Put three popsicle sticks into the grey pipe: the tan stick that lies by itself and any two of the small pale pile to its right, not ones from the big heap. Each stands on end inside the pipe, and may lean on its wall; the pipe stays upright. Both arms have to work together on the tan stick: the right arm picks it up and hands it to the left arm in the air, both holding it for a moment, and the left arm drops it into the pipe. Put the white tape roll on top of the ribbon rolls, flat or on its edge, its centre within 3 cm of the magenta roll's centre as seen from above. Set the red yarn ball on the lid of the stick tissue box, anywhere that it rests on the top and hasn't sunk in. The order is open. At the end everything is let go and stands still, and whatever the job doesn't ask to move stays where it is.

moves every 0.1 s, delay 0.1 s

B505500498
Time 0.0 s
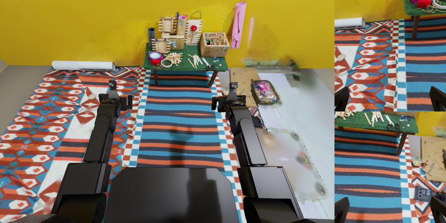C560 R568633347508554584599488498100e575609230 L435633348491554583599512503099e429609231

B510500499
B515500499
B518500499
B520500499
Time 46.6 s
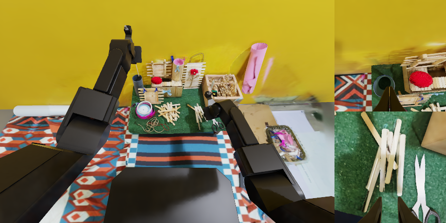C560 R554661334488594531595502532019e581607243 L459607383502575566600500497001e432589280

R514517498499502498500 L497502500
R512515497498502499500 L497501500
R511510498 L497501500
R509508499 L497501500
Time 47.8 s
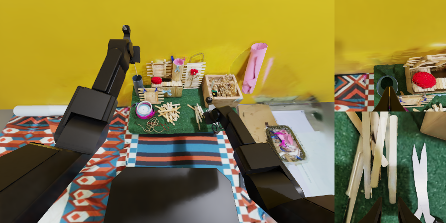C560 R558672333490595530596502528019e581606245 L457607384500575566600501498001e431588281

R505500500
R505500499
R505500500
R505500500
R505500499
R505500499
R505500500
R505500500
R505500499
R506500499
R505500499
R505500499
R505500500
R505500499
R505500499
R505500499
R505500500
R505500500
R505500500
R505500499
R505500499
R505500500
R506503498499500498500 L499502500
R507505496 L498505500
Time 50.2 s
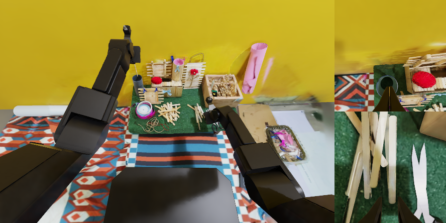C560 R558672333490595530596502528019e581606245 L458607384500575566600502498001e431588281

R507506496498501498500 L497507500
R507507495 L497509499
R506507495 L497510499
R505506496 L497509498
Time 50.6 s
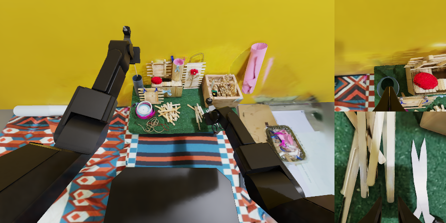C560 R559674332491596528596501528019e581606245 L457608384500575567600502497001e431588281

R506506496 L497510498
R506506495 L496511498
R505506496 L497512497
R505506496 L497513497
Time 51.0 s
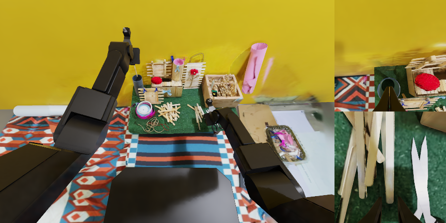C560 R559675332491595528596501528019e581606245 L456609385500574567600502497001e430588280

R505506495 L498514496
R505505496 L499514495
R505505496 L499514495
R500500500500500500500 L500500500500500500500
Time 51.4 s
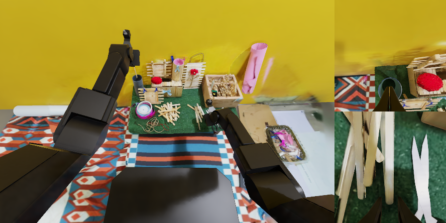C560 R559676331491595528596501528019e581606245 L456611385500574567600502497001e430588280

L500500500
R500499499
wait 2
R501500497499500500500 L500507499
R501500495498500499500 L499513499
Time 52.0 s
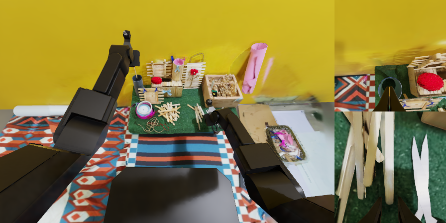C560 R559676331491596528596501528019e581606245 L456612385500574567600502497001e430589280

R502500497498500499495 L499527497499499499500
R501500499500500500495 L499539495498498498500
R501501499500500500491 L500547492496498497500
R501501498500500500493 L503545493496499497500
